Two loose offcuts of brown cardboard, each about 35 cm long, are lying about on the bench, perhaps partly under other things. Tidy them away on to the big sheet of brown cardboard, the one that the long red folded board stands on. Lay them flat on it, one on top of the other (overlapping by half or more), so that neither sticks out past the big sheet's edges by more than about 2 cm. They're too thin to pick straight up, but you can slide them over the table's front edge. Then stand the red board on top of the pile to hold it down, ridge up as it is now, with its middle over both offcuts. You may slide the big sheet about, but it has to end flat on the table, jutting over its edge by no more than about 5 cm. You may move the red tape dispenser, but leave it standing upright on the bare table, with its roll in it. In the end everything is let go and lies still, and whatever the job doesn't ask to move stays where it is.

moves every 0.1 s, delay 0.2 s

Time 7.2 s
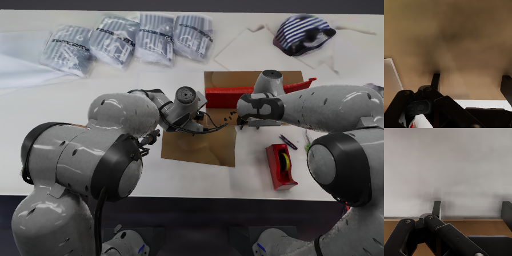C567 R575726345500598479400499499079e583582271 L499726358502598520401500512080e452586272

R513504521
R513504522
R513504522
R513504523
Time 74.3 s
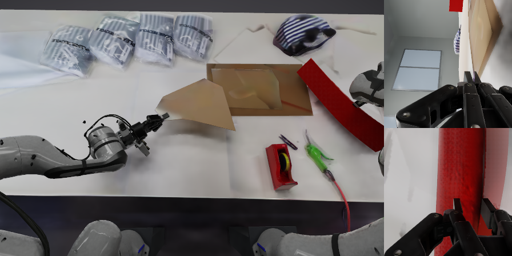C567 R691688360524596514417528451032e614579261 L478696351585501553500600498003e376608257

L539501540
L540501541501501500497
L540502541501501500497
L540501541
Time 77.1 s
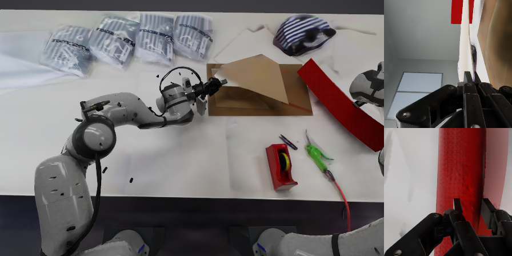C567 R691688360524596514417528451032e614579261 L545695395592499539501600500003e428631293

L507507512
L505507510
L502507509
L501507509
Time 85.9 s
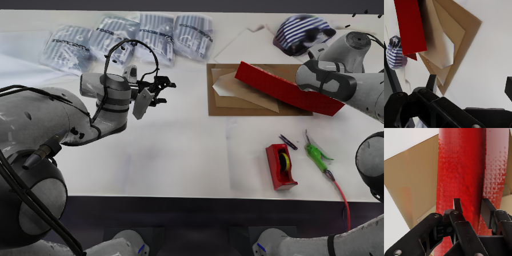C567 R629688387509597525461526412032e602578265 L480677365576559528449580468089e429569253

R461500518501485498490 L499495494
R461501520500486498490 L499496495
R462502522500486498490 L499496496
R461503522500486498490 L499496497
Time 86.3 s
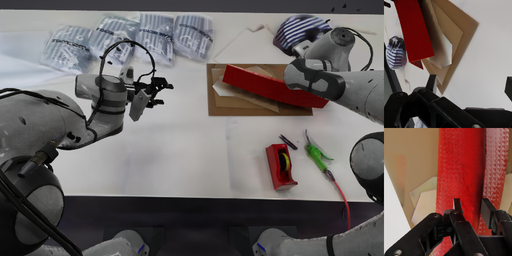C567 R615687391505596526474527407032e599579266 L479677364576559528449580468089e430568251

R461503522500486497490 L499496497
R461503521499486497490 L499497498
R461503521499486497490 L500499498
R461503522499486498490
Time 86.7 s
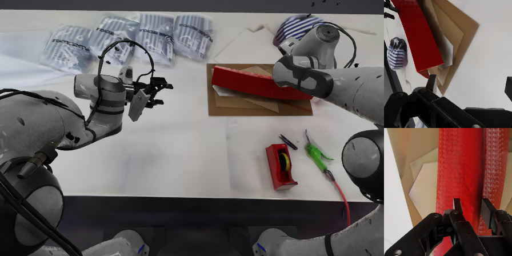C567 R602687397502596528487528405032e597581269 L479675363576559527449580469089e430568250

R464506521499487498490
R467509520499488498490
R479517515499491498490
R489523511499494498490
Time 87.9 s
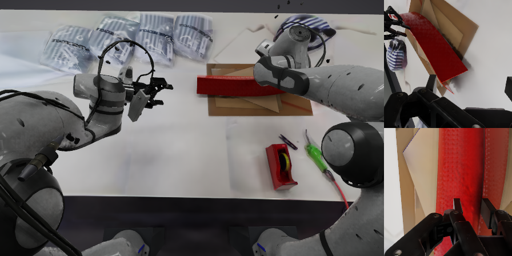C567 R585696403497597526504526404032e595589277 L479675363576559527449580469089e430567250

R502502505501499498540
R502502504501499498540
R502494500501499498539
R502486497500499498530
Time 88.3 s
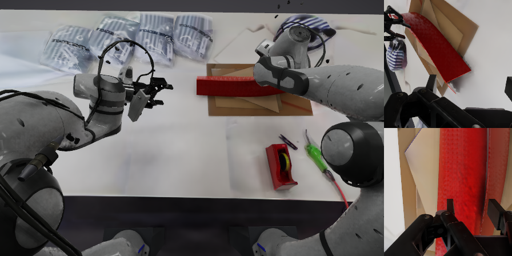C567 R586696404497596527504527404058e595589277 L479675363576559527449580469089e430567250

R502476492500499498521
R502470488500499498512
R502471486
R502475483
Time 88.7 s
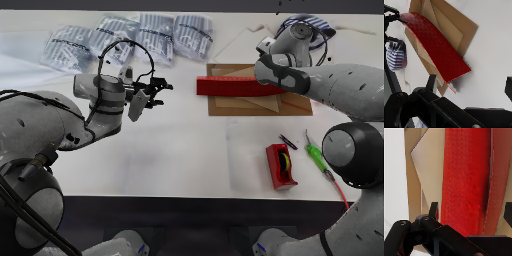C567 R586692405497596529504529404087e595588276 L479675363576559527449580469089e430567250

R502481481
R501487480497499499500
R501490481
R500492482
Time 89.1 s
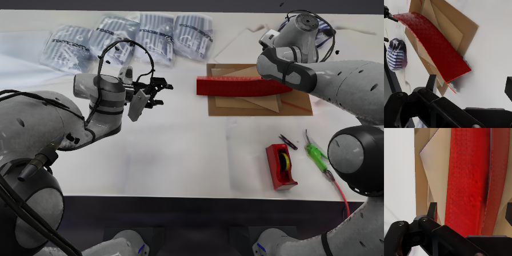C567 R586683404498596530505530405088e594584273 L479675363576559527449580469089e430567250

R500493483
R500494484
R500494484
R500494484
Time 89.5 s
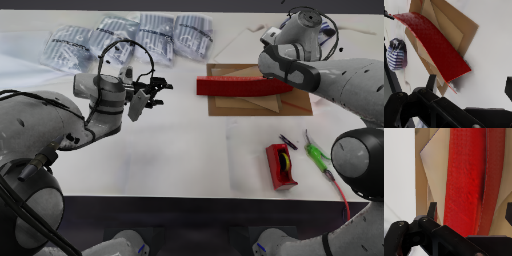C567 R586680403499596529505529404088e594582271 L479675363576559527449580469089e430567250

R500497485
R500499485
R500501486
R500502487
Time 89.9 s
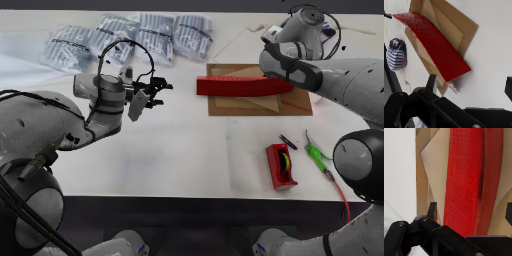C567 R586678402499596529505529404088e594581270 L479675363576559527449580469089e430567250

R500502487
R500502487
R501501489
R501500492
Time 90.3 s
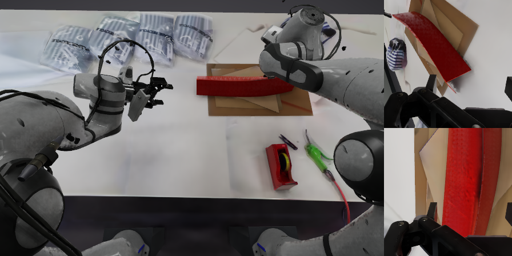C567 R586678401498596528505528404088e594580269 L479675363576559527449580469089e430567250

R500500496
hold
hold
hold
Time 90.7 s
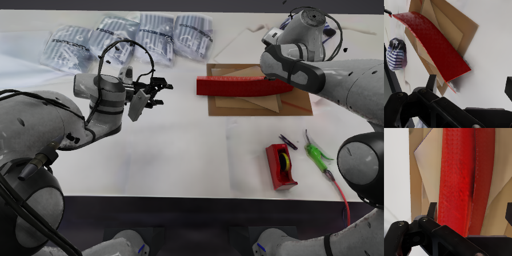C567 R586678399498596527506527404088e594579268 L479676363576559527449580469089e430568250

hold
hold
hold
hold
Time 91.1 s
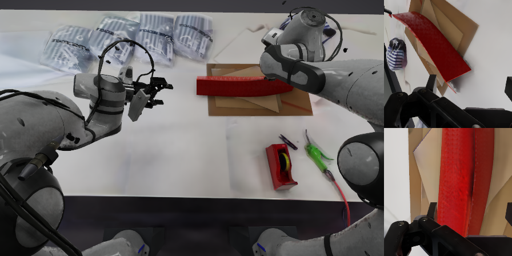C567 R586678399498596527506527404088e594579268 L479676363576559527449580469089e430568250

hold
hold
hold
hold
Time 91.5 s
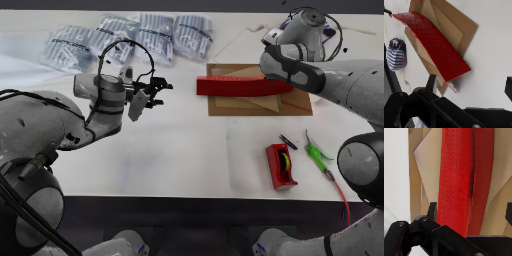C567 R586678399498596527506527404088e594579268 L479676363576559527449580469089e430568250

hold
hold
hold
hold
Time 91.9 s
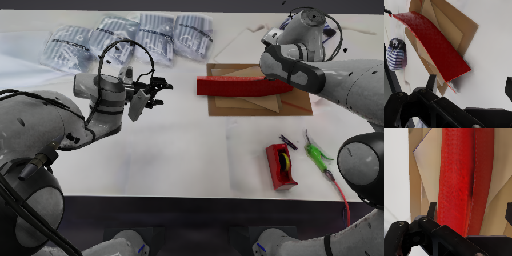C567 R586678399498596527506527404088e594579268 L479676363576559527449580469089e430568250

done
